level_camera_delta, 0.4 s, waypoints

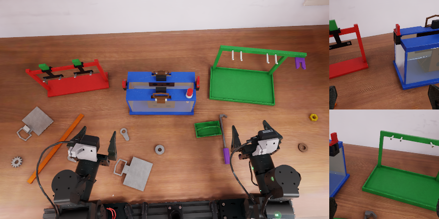R 258 630 181, -13 12 98, 98 -10 14, 91. L -202 630 163, 14 17 97, 99 7 -16, 88. Camera 797, 0 94 35, 100 0 0

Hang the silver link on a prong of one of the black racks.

L509498506474479492482
